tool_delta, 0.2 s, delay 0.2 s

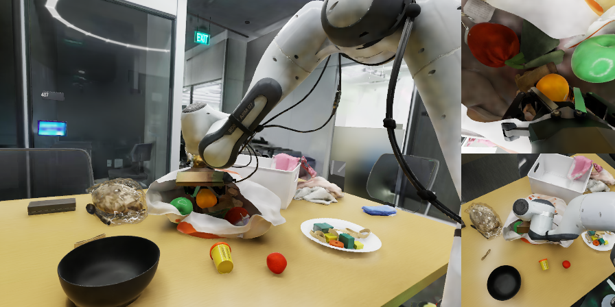R -60 280 819, 12 90 43, -99 9 8, 71. Camera 338, 1 13 99, 100 -7 0

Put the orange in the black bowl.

R485495408500501500460
